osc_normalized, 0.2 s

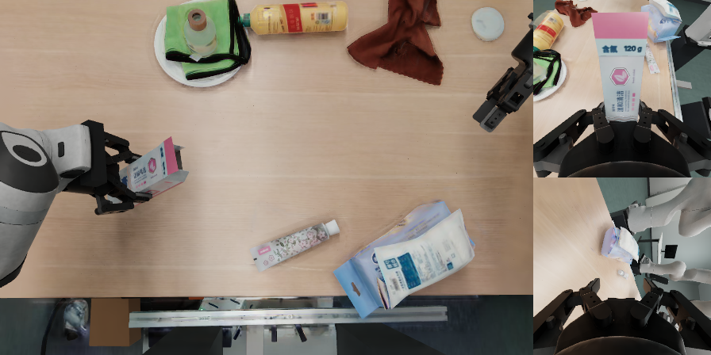R 494 -310 201, -68 51 -53, -42 32 85, 85. L 409 276 140, 1 -58 -81, -99 -14 9, 54. Camera 266 76 922, 18 -2 -98, -1 -100 2

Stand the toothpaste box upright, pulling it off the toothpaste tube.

[0.000, 0.000, 0.000, 0.000, 0.000, 0.000, -0.99, 0.022, 0.045, 0.000, -0.213, -0.044, -0.024, 0.67]
